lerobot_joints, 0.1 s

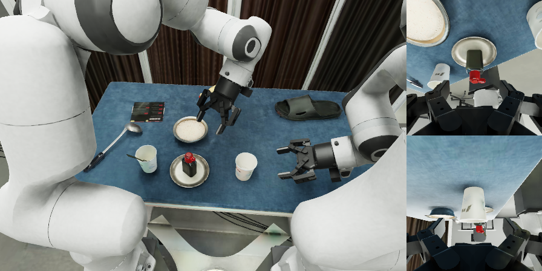R joints 3 5 -29 -161 64 112 -31, 290 -199 98, 8 86 -50, -100 9 0, 85. L joints -6 22 -29 -112 12 90 -47, 373 30 170, -50 41 -77, -64 -77 0, 74. Camera -149 17 746, 64 4 -77, 6 -100 0
{"right_j1.pos": 3.2, "right_j2.pos": 4.8, "right_j3.pos": -28.7, "right_j4.pos": -161.4, "right_j5.pos": 64.0, "right_j6.pos": 112.2, "right_j7.pos": -31.1, "right_grip.pos": 100, "left_j1.pos": -6.1, "left_j2.pos": 22.1, "left_j3.pos": -28.9, "left_j4.pos": -111.5, "left_j5.pos": 11.8, "left_j6.pos": 90.4, "left_j7.pos": -47.1, "left_grip.pos": 87}

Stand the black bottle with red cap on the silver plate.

{"done": true}
